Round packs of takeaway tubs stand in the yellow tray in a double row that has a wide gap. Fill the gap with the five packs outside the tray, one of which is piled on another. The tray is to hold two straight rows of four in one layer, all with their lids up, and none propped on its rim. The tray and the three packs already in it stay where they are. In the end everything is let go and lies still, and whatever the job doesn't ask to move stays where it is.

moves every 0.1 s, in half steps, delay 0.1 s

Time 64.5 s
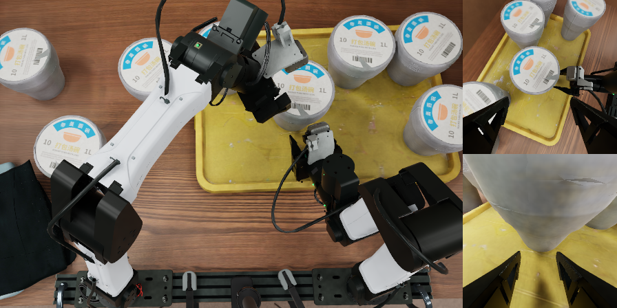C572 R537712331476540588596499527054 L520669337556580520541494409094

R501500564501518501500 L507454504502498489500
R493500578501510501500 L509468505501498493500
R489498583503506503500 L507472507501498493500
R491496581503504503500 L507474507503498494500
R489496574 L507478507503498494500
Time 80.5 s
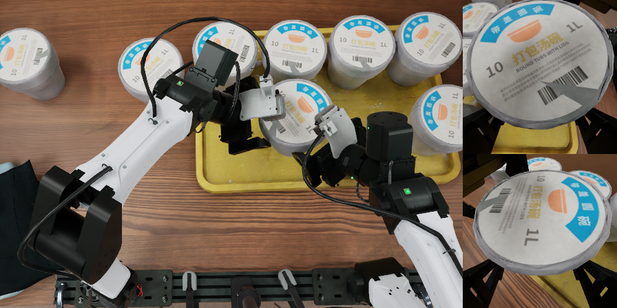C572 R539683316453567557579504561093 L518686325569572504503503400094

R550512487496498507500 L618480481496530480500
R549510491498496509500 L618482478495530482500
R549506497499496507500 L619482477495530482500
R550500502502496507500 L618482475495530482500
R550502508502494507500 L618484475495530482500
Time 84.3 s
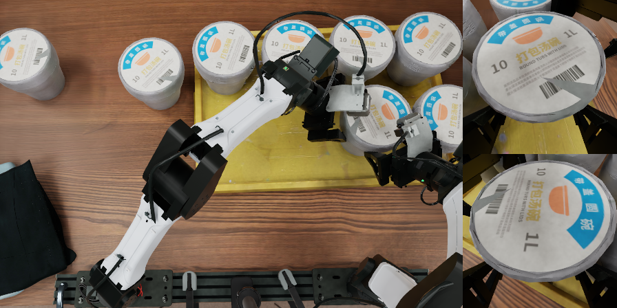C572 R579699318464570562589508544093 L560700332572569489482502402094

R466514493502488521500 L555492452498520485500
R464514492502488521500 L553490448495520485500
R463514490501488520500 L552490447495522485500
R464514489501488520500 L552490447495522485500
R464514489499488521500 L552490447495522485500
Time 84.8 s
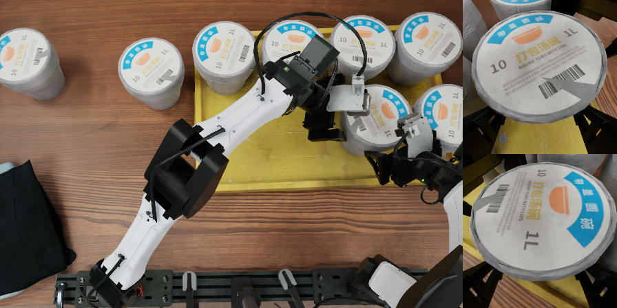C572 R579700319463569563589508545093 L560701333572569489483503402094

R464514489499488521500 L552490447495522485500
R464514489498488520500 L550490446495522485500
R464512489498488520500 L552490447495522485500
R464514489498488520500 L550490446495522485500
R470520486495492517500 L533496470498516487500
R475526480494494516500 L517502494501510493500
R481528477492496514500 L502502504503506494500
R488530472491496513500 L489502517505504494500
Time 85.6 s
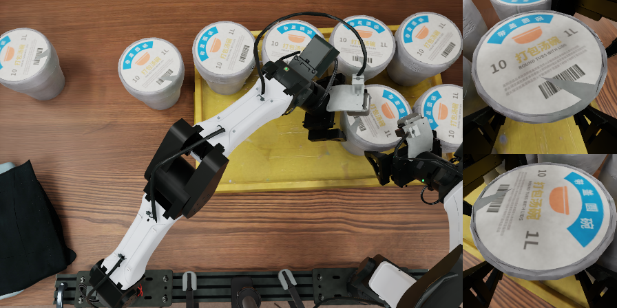C572 R579700319462568563589508545093 L560701333572569489483503402094

R495516471492498512500 L482486516505504494500
R499502469493498510500 L477470514504502493500
R505474474496498507500 L475444512505500494500
R511444485503498500500 L472416515505496494500
R518420495510500495500 L468392523510492495500
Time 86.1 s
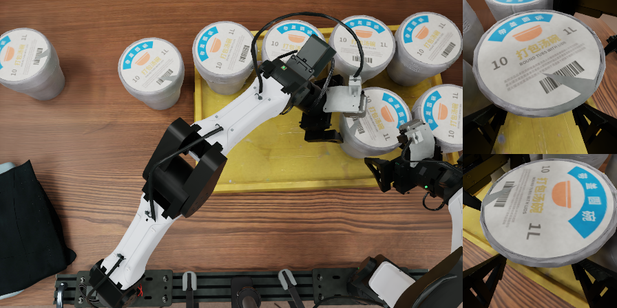C572 R578698315459568560588513546093 L558700332571569486480501402094

R518412495511500497500 L469378531511488494500
R514420491510502501500 L461374540514482494500
R514428491513502504500 L451382545514476497500
R511446491516504506500 L436404549510468501500
R508460491516504509500 L424424553507462507500
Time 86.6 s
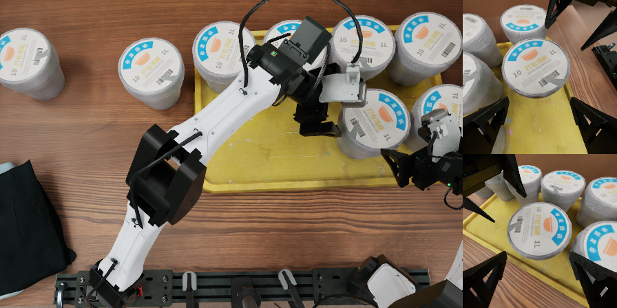C572 R581681315460562567588506547093 L553684331572568488483500401094

R504480493509502511500 L417442554505458510500
R501496493502500510500 L412456555503454511500
R503504494498500509500 L409466558503452511500
R503510494495502506500 L405468559503450511500
R505512494493502507500 L404468563503450511500
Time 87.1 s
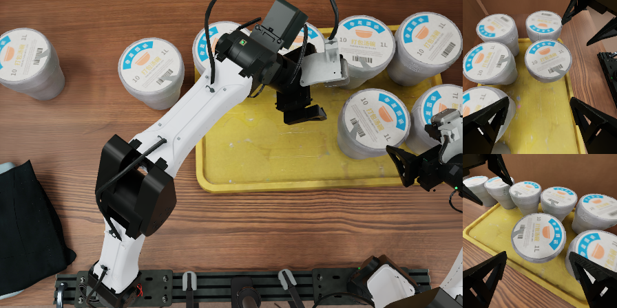C572 R581676315459556572588504547093 L541674335570571502502500400094

R505514494492504506500 L404470566503448511500
R505514494492504506500 L401474566503448511500
R505514494492504506500 L398480564500448511500
R505514494492504506500 L397484565500448511500
R505514494492504506500 L395488567500448511500
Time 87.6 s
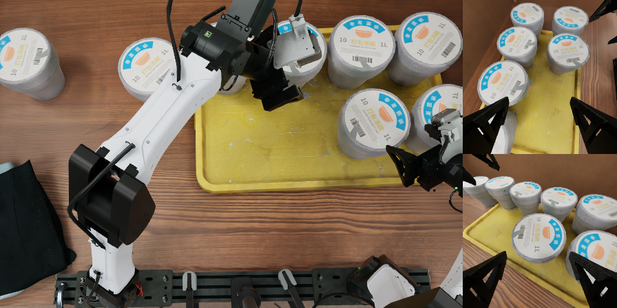C572 R581676315459556572588504547093 L526669343565574518526500404094

R505514494492504506500 L397492568500448511500
R504510496494502503500 L394496568499448510500
R503506497 L394496568499448510500
R501504499 L392496567499448510500
L394492565500450508500
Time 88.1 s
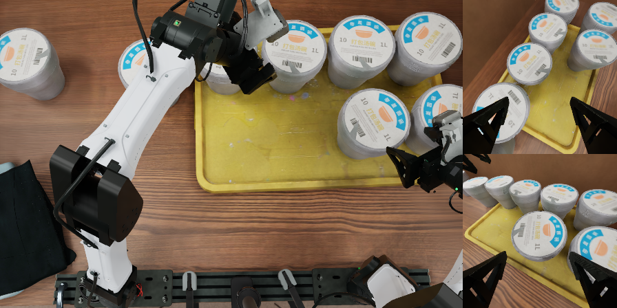C572 R581677314458556571588508546093 L511669353556577530549498413094

L394488565502448507500
L391484565503448506500
L391482565503446506500
L391482565503446506500
L392482567504446504500
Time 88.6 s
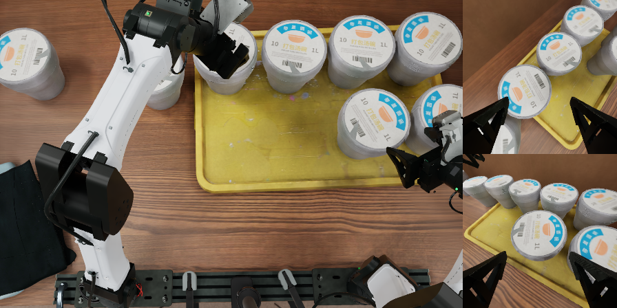C572 R582677314458557571589508546093 L496670361545580539569496428094

L392486570503446506500
L393496572502446507500
L396508578500448508500
L397530576496448510500
L397542576493448510500
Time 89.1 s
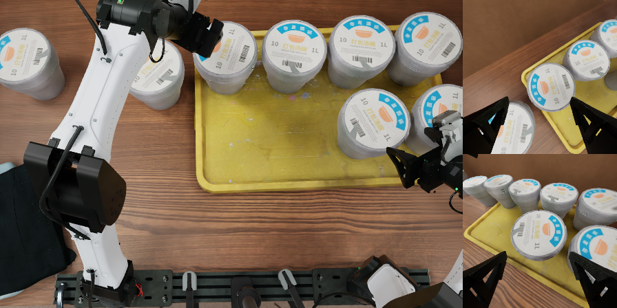C572 R582677314458557571589507546093 L482668371534580549585496447094

L398542575492450512500
L400540574495452512500
L405538570498456511500
L417532554498462511500
L426530548499466510500
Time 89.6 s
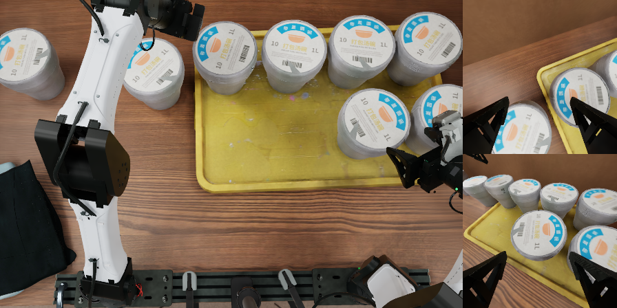C572 R582677314458557571589507546093 L470675381521585549594496466094

L431526543499470510500
L432526541500472508500
L435526538499474510500
L440522532500476508500
L443522529500478508500
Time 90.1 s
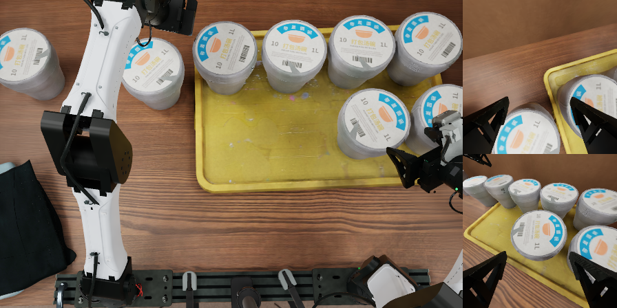C572 R582677314458557571589507546093 L466679385516586548597496474094

L446522526500478508500
L446524526502480510500
L446526526502480510500
L447526525502480510500
L447528522500482508500
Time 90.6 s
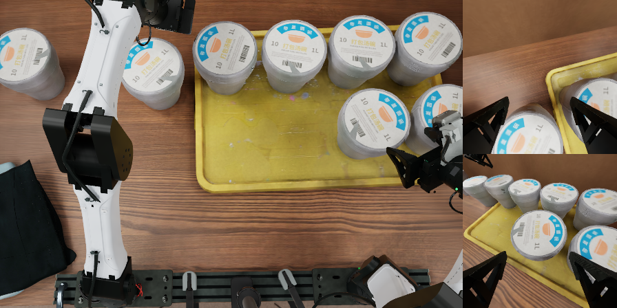C572 R582677314458557571589507546093 L465681386515586548597496477094

L450528519500482508500
L451528518499484510500
L451530515498484509500
L452530513498484509500
L452530513498484509500
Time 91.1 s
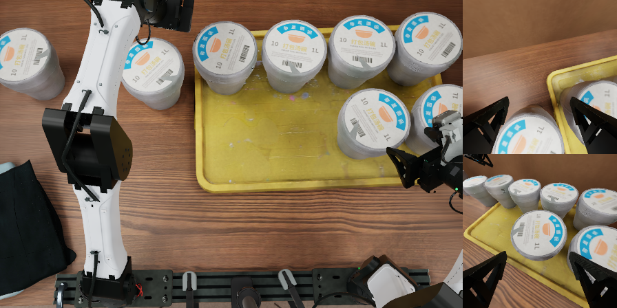C572 R582677314458557571589507546093 L464680387514586550598496479094

L459526512498486509500
L473522505497492506500
L489510503
hold
hold
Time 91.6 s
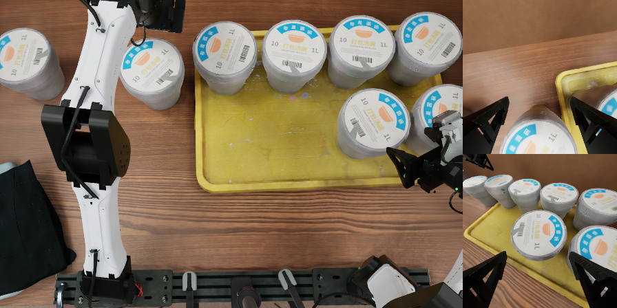C572 R582677314458557571589507546093 L458684389508587549599500485094

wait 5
R486490503500498500500 L500524494
R473480505501494499500 L498550487
R455470510500490497500 L497562473
R441460514501488496500 L497532470
R436458517503488494500 L498486479508500500500
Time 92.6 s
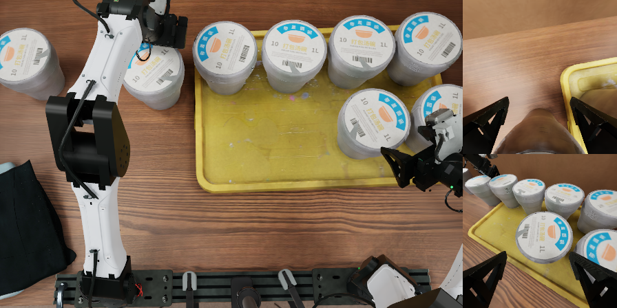C572 R577676314455558569586507550093 L457699388507588547599500485094

R436460517501490496500 L497486473
R436466520503490497500 L496488463
R436468522503490497500 L495488452497500500500
R434474521501490499500 L494490432492500500500
R433478520501490499500 L494492424490500502500
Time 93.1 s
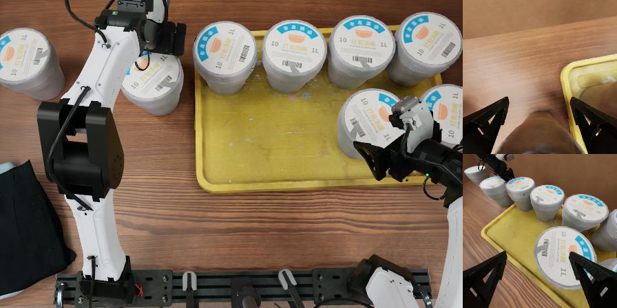C572 R563673317448559562579506560093 L457698383507587550599500485094

R434480518501492499500 L494492418490500502500
R434482518501492499500 L492492417490500502500
R433484517501492499500 L495490422492500500500
R433488517500492500500 L496490428492500500500
R433490517500490500500 L498490441494500500500
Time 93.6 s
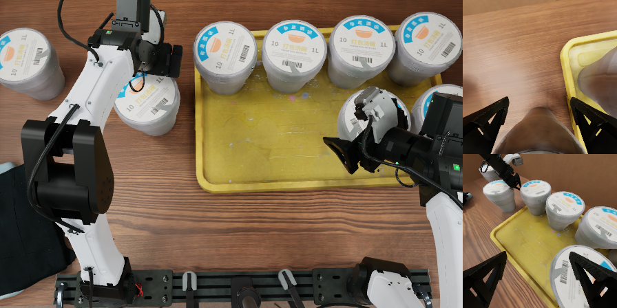C572 R548671320442559556572504569093 L455699369506590544599500486094

R431492518499490499500 L498488449494500500500
R431490518499490499500 L500476470
R432484521501492499500 L502464486
R430484523503492500500 L503444497501502499500
R429486521503492500500 L502422507507504498500
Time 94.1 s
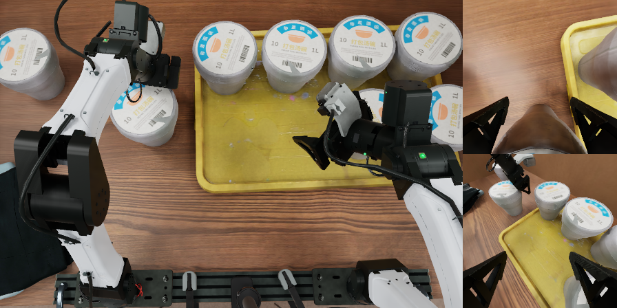C572 R533673322437561548563505577093 L454699361506592538599500486094

R430488520503492500500 L496400510513510498500
R430488520503492500500 L490388505517516496500
R429488521506492500500 L481384491522528493500
R426488521506492500500 L477378481527538492500
R426492519504492501500 L473384467528546490500
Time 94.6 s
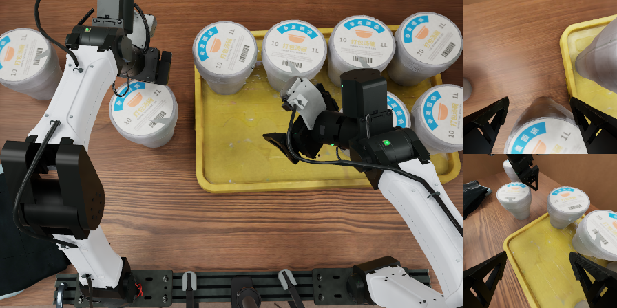C572 R519674324433562541555505583093 L450689360509592538598499481094

R426492521504492501500 L476402456525554490500
R426494521504494501500 L479424446524558492500
R424494520504492501500 L482442440522562491500
R426496519504492501500 L485452437522564491500
R424498520504492501500 L485456437524564489500
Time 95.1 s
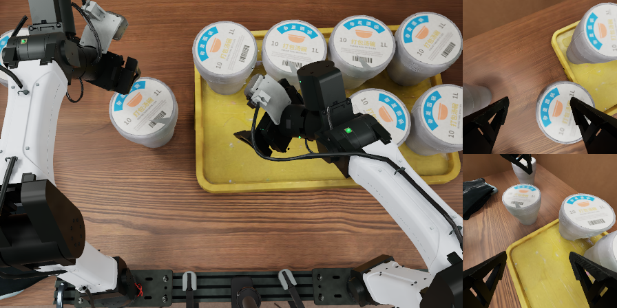C572 R504677327430563535547504588093 L440677352524587543590496457094

R423498519506492503500 L487462437526564486500
R421500517506492503500 L487466437528564485500
R421500517504492504500 L490476440530564485500
R423502519503492503500 L495484446533564484500
R423504519503494503500 L501498455536564484500
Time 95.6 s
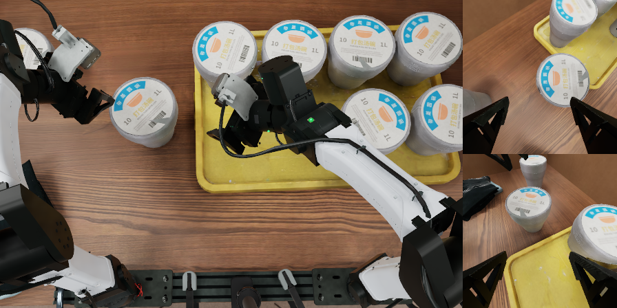C572 R490681329428563529540504592093 L431676339545581538572492431094

R427504517506494503500 L504510466535560483500
R442498512506496503500 L510514480529548486500
R452496510504498504500 L514516488525540488500
R458494510504498504500 L517512491524532489500
R459494512 L515514489519528488500
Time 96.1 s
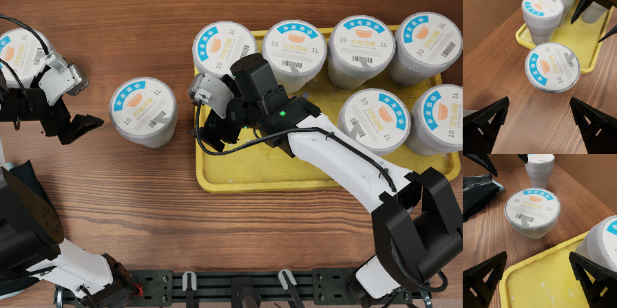C572 R481685331427563525535503594093 L429680333560573533550498413094

R462496509 L512512490516522488500
R469492507 L512504492515516489500
R472490507504500504500 L514502497511512491500
R472492507504500504500 L515502498510510493500
R472494507 L515508498508508491500
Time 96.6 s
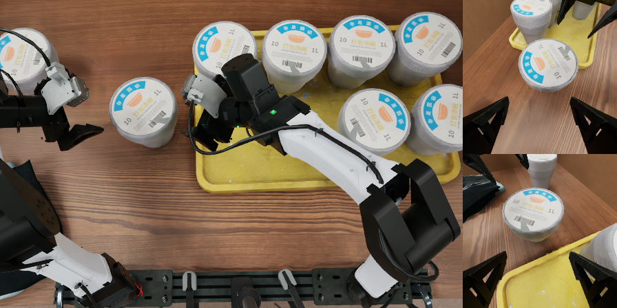C572 R478687332427563524534503594093 L429684332565569531541502409094

R472496504 L515510498507508490500
R472494504 L514506499505506491500
R476490505 L513500501507504493500
R479488505 L513494501507502493500
R479484505 L513490501507502493500
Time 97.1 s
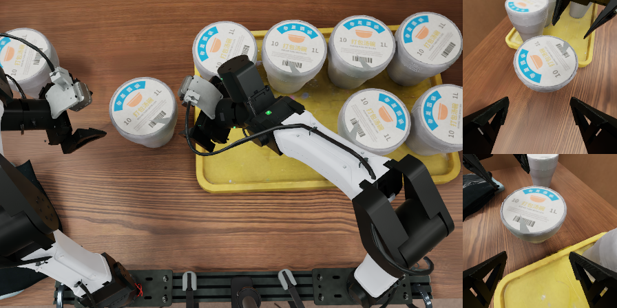C572 R476689332426563524533503594093 L430687331567568529538502408094

R480484504 L513488501505502494500
R480484504 L511488502505502494500
R480484504 L511488502505502494500
R486488503 L510490501505502494500
R492494503 L508492500
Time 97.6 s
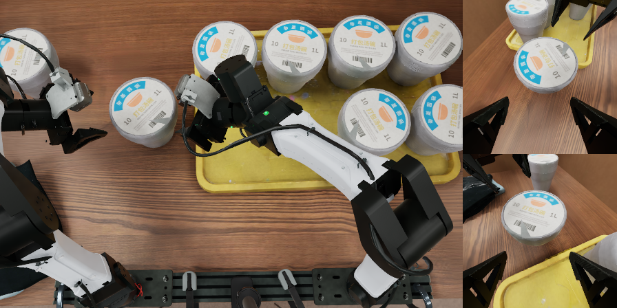C572 R474688332426562525534502594093 L430687331568567530538502408094

R497498503 L506494500
L503494500
L501496501
L500496500
hold
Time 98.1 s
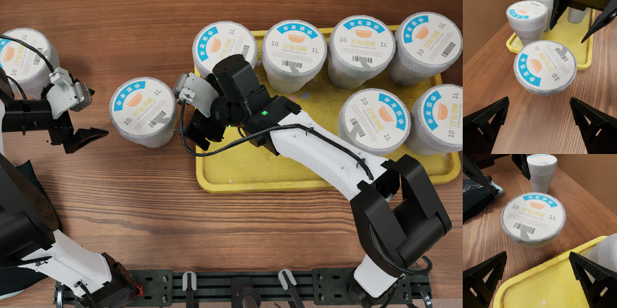C572 R474687333426562526534502594093 L431686332570565531538503408094

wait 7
R491528492 L504524493
R484554482 L509552484
R482586481496498496500 L519574485
R494616480488500489500 L525580493494500497500
R497604489488502489500 L528560502493500496500
R497578492490504491500 L533544500488498495500
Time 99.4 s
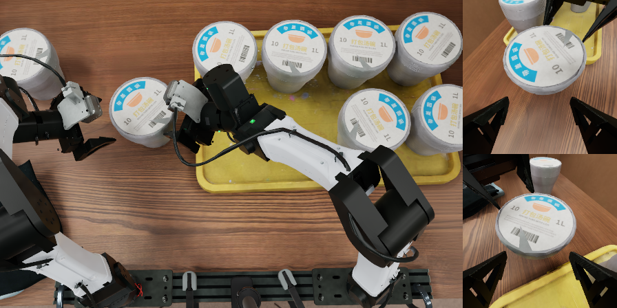C572 R467694333423558527532499595093 L433696331568565533537509408094

R493548493493502493500 L533532503487498493500
R490534496494502495500 L534526501487496493500
R480516495494502497500 L538518500488498492500
R470500494497500500500 L541514494487498491500
R470492491497498503500 L537506496490498491500
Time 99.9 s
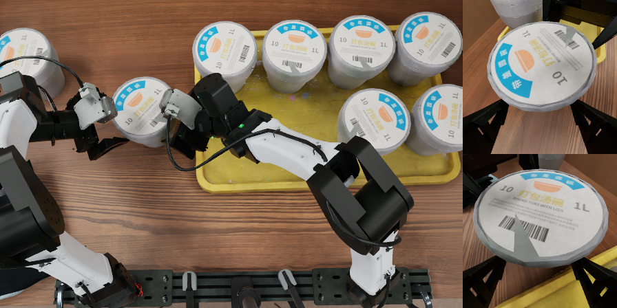C572 R464702333425562526533501594093 L438699332568566532537507407094

R468490482499494504500 L538504491491500489500
R471488479497492506500 L538502491491502489500
R472488477497490506500 L538500491492502488500
R472466480500490508500 L534488496495504487500
R471444481503490511500 L533474500500504489500
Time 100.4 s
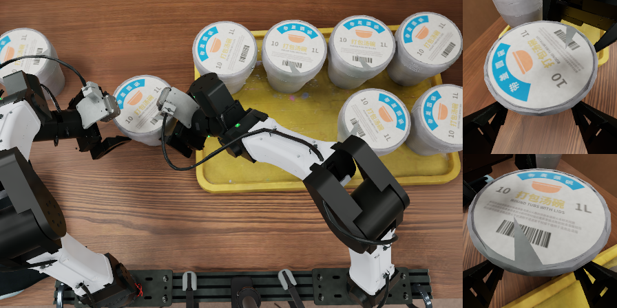C572 R464702334427562527535500594093 L439700333567566533538507408094

R475420480505490513500 L534452501502504489500
R481394480506490514500 L534428504502504489500
R491376481508492515500 L540416504504506490500
R495362485511494518500 L543412510507506490500
R495380485511494518500 L540432510507506490500
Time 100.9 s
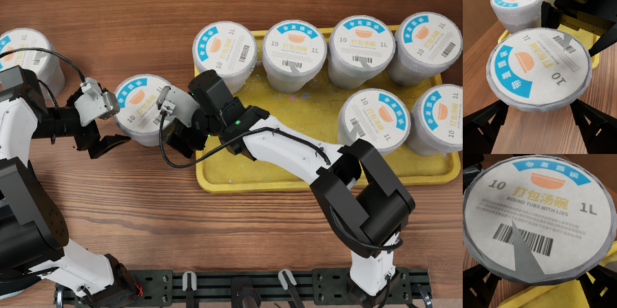C572 R465699333429565526536502593093 L440693331567567531537505407094

R495404485509494517500 L537454510505506488500
R495426482508492515500 L534468507504506487500
R498434479505492515500 L536472506502506489500
R496436480505492515500 L533472506504506487500
R498438479503492514500 L533474506504506487500
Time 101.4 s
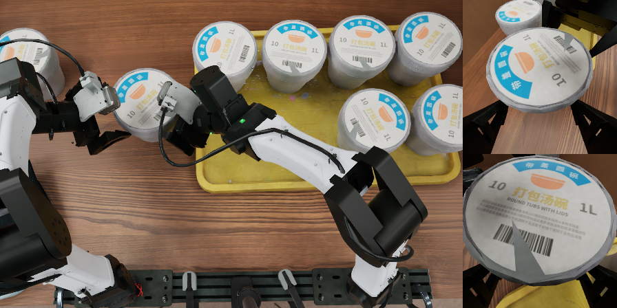C572 R466694333429564528538501593093 L442688332567567532537507407094

R496442478503490514500 L533476506502506489500
R495442479503490514500 L531478507502506489500
R495442479503490514500 L530478506502506489500
R493444478503490514500 L527480503502504489500
R491444478503490514500 L524482503501504487500
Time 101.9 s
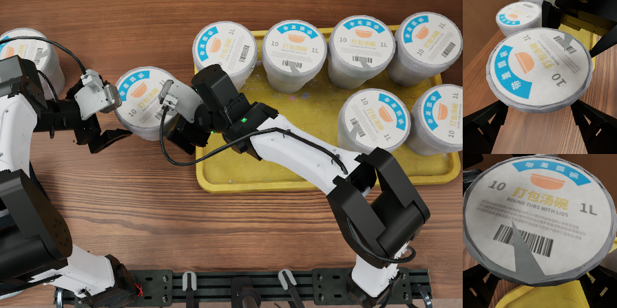C572 R467693333429564529538501592093 L443687332567567532536508407094

R489446476503490514500 L524482503501504487500
R509440467503492514500 L551480489499508483500
R525438455502494515500 L577480476495514479500
R547438446504498517500 L596480469493518478500
R556442442504500517500 L602486466493520478500
